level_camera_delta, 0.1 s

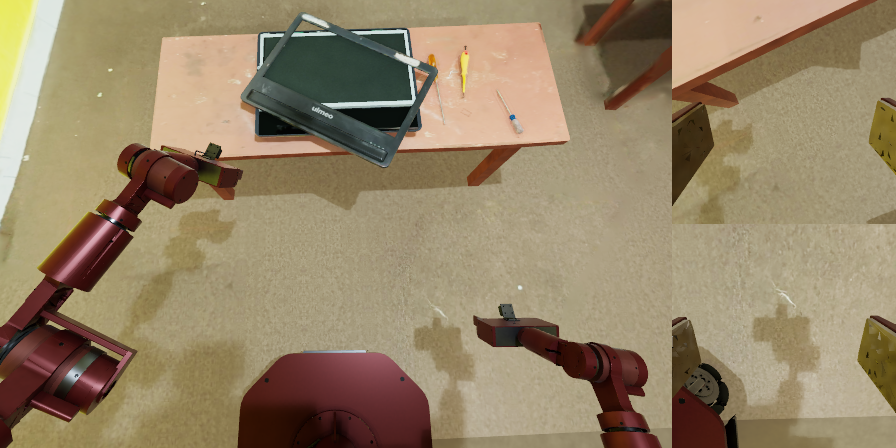R 402 848 -16, -1 98 21, 100 1 1, 74. L -271 719 342, 14 91 39, 94 0 -35, 74. Base. Head 0 74. Camera 817, 0 96 27, 100 0 0

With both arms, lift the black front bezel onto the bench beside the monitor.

R499501501500501500500 L500500500 E500499
